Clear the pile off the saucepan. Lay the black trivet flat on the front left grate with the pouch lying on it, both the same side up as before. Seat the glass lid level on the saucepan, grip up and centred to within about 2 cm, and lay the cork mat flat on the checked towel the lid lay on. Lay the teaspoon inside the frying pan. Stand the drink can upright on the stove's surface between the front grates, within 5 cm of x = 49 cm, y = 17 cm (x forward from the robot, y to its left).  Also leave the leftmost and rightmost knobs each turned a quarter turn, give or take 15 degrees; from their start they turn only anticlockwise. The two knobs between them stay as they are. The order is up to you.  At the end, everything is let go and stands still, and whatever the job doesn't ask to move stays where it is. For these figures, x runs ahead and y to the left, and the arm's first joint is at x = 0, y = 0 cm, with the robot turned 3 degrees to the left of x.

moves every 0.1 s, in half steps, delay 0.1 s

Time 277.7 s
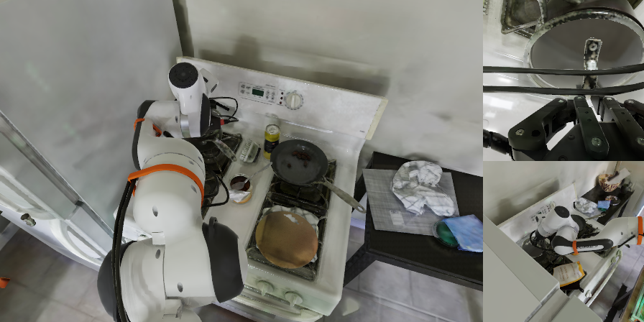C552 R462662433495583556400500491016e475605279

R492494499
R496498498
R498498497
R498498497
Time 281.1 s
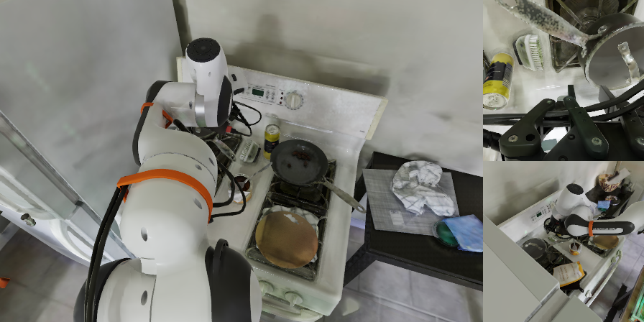C552 R486649411503591540412483545036e479589264

R625538355462590527500
R624564371460578523500
R622590385458568520500
R602614418460548516500
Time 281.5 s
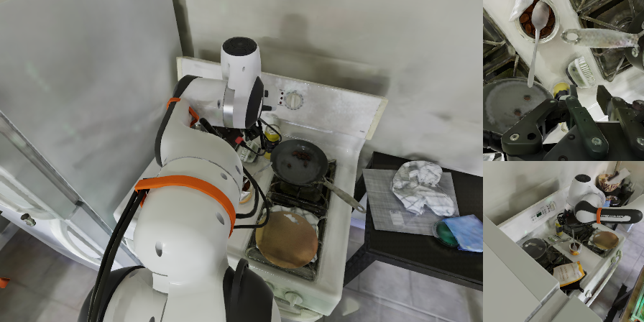C552 R503651394504597524437484576032e483585259

R583628448464530511500
R557618477472518505500
R539600492477510502500
R521566502484504499500
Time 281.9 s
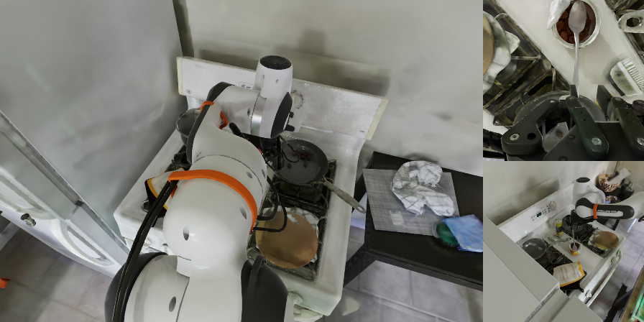C552 R519667383499600506454495589032e487588263

R510538503490502500500
R505520504494502499500
R503514500
R504514499
